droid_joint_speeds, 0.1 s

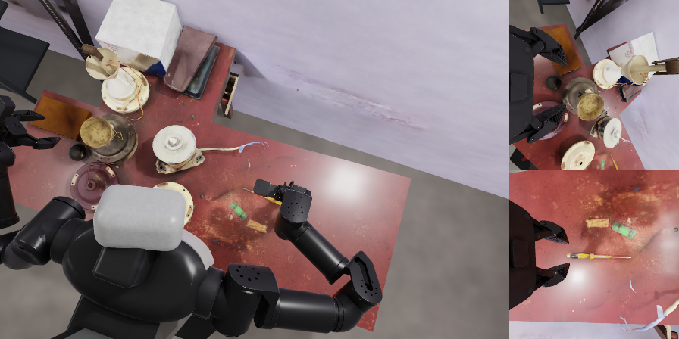R joints -32 -70 64 -134 18 61 69, 297 -293 72, -1 0 -100, 100 1 -1, 50. L joints 28 35 58 -121 -16 48 -95, 269 546 229, 48 -28 -83, -50 -87 1, 92. Camera 135 -220 1307, 20 7 -98, 33 -95 0

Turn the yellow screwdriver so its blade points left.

[0.01, -0.46, -0.29, -0.32, -0.36, -0.07, -0.03, 0.45, 0.00, 0.00, 0.00, 0.00, 0.00, 0.00, 0.00, 0.00]
